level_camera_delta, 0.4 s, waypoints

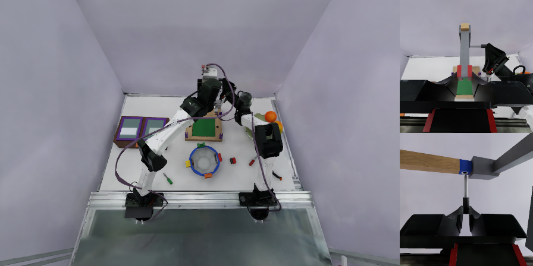R 147 672 728, -68 -19 71, -1 -96 -27, 16. L 43 601 589, 4 28 96, 100 0 -4, 34. Camera 973, 1 87 50, 100 -2 0

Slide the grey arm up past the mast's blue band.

R499503500500499500484 L502501501501500500490
